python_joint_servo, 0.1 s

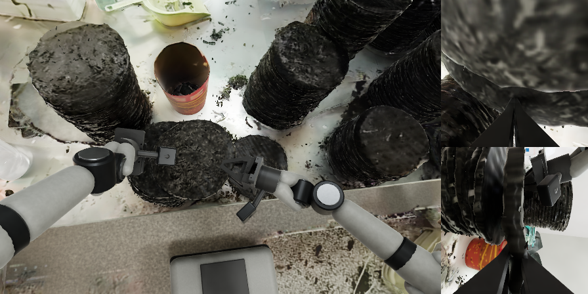R joints -9 46 -40 -108 -63 -23 4, 427 9 221, 45 86 -23, 12 19 97, 7. L joints 52 157 51 -111 46 15 -25, 499 217 172, 30 -7 -95, -93 21 -31, 0. Camera 270 70 858, 30 -9 -95, -12 -99 6
right.servo_j([-0.159, 0.800, -0.704, -1.890, -1.107, -0.395, 0.062])
right.gripper.move(0.007)
left.servo_j([0.910, 2.743, 0.898, -1.938, 0.806, 0.253, -0.432])
left.gripper.move(0.000)

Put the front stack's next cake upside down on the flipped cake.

right.servo_j([-0.082, 1.072, -0.630, -2.070, -0.973, -0.346, 0.117])
right.gripper.move(0.006)
